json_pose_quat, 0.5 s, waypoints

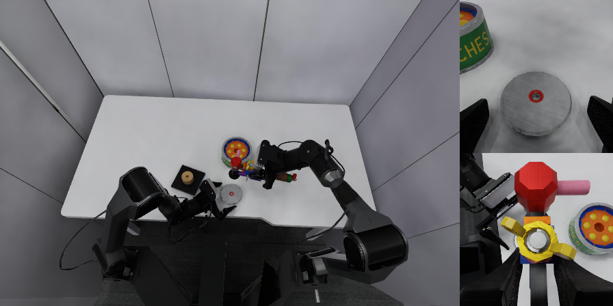R 262 -110 207, 12 61 -78, 98 -21 -1, 29. L 236 -20 29, 45 -75 -49, -85 -53 2, 99. Camera -89 -22 936, 50 -1 -87, 2 -100 2
{"right": {"position": [0.262, -0.110, 0.207], "rotation": [0.212, -0.733, -0.594, -0.255], "gripper": 0.029}, "left": {"position": [0.236, -0.020, 0.029], "rotation": [0.252, 0.755, -0.415, 0.440], "gripper": 0.099}}

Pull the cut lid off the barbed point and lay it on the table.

{"right": {"gripper": 0.000}, "left": {"position": [0.217, 0.072, 0.098], "rotation": [0.191, 0.800, -0.375, 0.428], "gripper": 0.100}}
